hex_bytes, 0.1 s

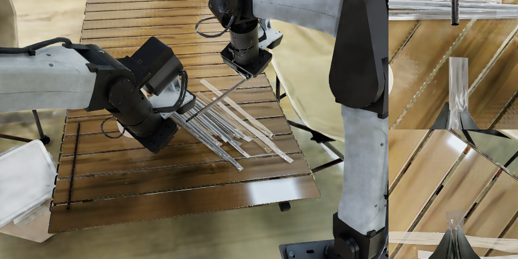R 158 465 531, 27 92 27, 72 0 -70, 5. L -45 469 327, 26 93 26, 72 0 -70, 7. Camera 551, 4 80 60, 100 -5 0

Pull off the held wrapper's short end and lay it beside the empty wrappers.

7F4813809800800800FFF804802804800800800F1C
